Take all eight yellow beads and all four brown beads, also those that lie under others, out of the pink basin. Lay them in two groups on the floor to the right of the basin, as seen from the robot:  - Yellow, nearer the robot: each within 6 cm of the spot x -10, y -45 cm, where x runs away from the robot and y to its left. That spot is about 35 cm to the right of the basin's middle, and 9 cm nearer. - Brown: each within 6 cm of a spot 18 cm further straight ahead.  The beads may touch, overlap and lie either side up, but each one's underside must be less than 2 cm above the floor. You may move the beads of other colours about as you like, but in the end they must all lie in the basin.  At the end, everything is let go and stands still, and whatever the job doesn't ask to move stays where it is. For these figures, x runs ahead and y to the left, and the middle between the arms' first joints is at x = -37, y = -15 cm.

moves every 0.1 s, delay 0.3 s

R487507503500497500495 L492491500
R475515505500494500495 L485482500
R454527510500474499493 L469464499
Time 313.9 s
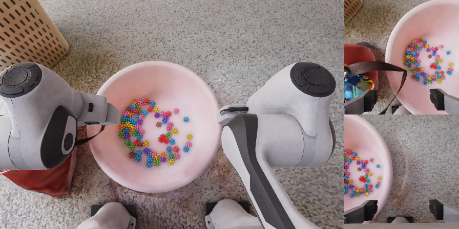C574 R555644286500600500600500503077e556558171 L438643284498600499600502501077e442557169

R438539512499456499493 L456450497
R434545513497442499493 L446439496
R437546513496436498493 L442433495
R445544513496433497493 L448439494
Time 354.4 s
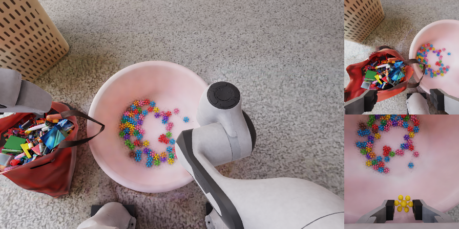C574 R529669289503600501531499595027e553551196 L410611284498600500600502501077e442558168

R498502490499499503500
R499500491
R500499493
R501497496
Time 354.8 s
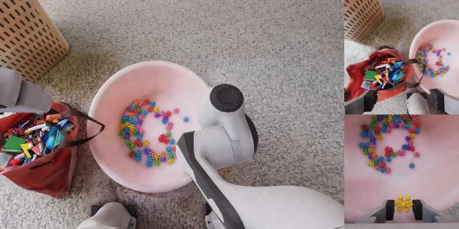C574 R529669288501600500530499595027e554552193 L410611284498600500600502501077e442558168

R501497498
R501497499
hold
hold
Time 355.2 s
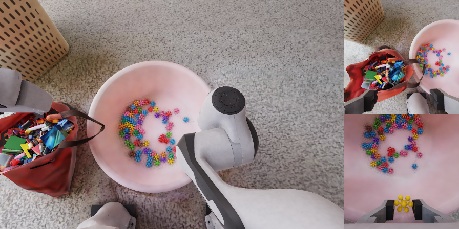C574 R528670286500600500530500596027e554552192 L410611284498600500600502501077e442558168

hold
hold
hold
R513495499
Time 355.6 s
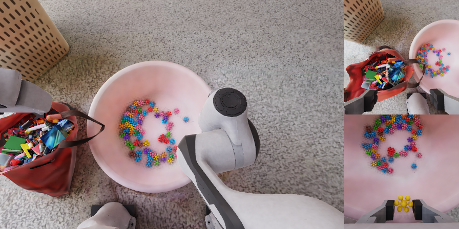C574 R529669286500600500530500596027e554552190 L410611284498600500600502501077e442558168

R526488497499500499500
R554489494499501499500
R578493491499502498500
R594508488499503497500
R598522486498503497500
R584546487497503497500
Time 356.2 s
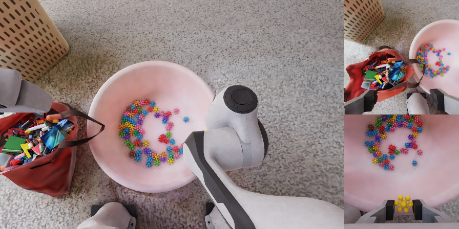C574 R536667285498600498530503595027e555553188 L410611284498600500600502501077e442558168

R569565491497503497500
R550586496496503497500
R538600499495502498500
R528600502494500498500
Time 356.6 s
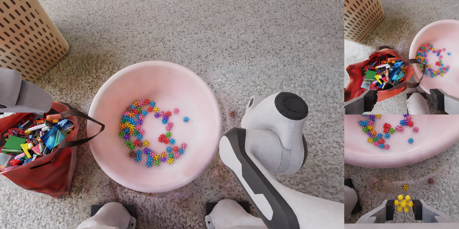C574 R562672281497600497533504594027e556553188 L410611284498600500600502501077e442558168

R521595504494500499500
R515578507495499499500
R511563511497499499500
R507547512
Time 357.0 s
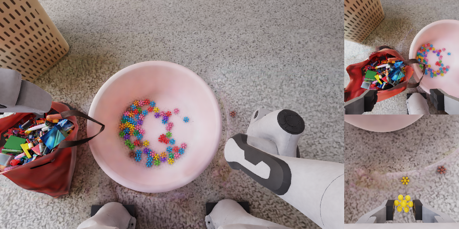C574 R571695278497600497536504593027e559552213 L410611284498600500600502501077e442558168

R505535511
R504525510
R503519509
R502514508500500500514
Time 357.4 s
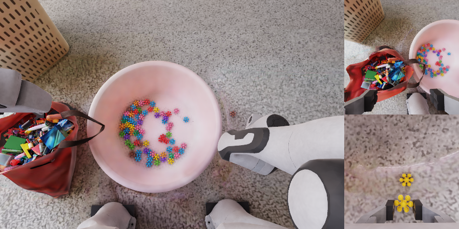C574 R574711278498600493536507593027e561559239 L410611284498600500600502501077e442558168

R501512508500500500508
R501501507
R501492507500500500495
R499470507500497500500
